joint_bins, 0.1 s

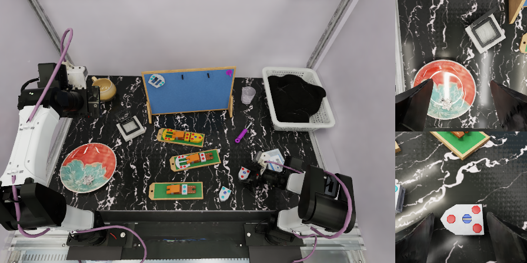R joints -19 85 14 5 -67 -62, 227 -230 19, 45 82 -35, 87 -49 -2, 70. L joints 7 85 88 -55 4 5, 356 340 251, 62 1 -78, 1 -100 0, 77. Camera -124 -21 889, 54 -2 -84, 0 -100 2

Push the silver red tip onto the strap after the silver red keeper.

125 121 132 102 127 121 213 128 128 128 128 128 128 236
